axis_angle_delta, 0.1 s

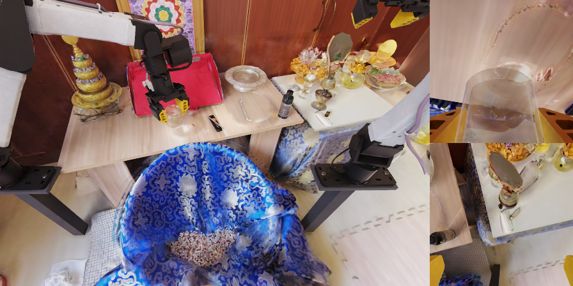R 281 -507 306, 47 1 -88, 2 -100 0, 94. L 192 50 66, -16 -17 -97, 60 -80 5, 53. Camera -315 -68 500, 67 -2 -75, -2 -100 1

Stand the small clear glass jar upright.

right position: 0.0 0.0 0.0; rotation: 0.42 -0.71 -0.56 0.1
left position: -0.3 -1.9 -0.3; rotation: -0.40 0.84 0.36 12.1; gripper: 4.9
